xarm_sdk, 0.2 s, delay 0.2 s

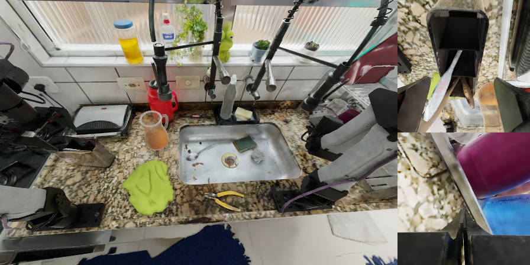R 259 -640 40, 54 -77 -34, -43 -60 67, 0. L 219 432 163, 0 3 -100, 99 -14 -1, 87. Camera -83 0 561, 60 -7 -79, -7 -100 3
right.set_servo_cartesian([258.9, -640.1, 39.6, 116.9, -41.2, 16.7])
right.set_gripper_position(0)
left.set_servo_cartesian([218.6, 432.2, 163.2, -179.6, -1.7, 81.8])
left.set_gripper_position(850)

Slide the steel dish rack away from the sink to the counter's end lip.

right.set_servo_cartesian([262.8, -660.0, 44.3, 114.8, -41.7, 18.2])
left.set_servo_cartesian([218.6, 432.1, 163.2, -179.7, -1.6, 81.8])
